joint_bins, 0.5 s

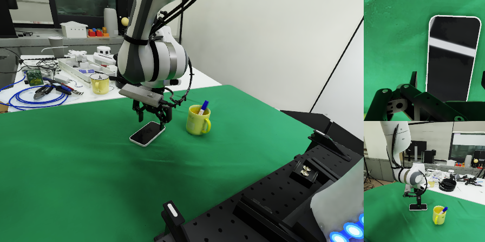R joints 16 53 -7 -110 18 162 52, 581 71 45, 0 0 -100, 85 52 1, 88. Camera 43 355 459, 66 -53 -53, -55 -83 13

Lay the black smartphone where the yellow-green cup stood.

129 129 128 129 128 128 128 255
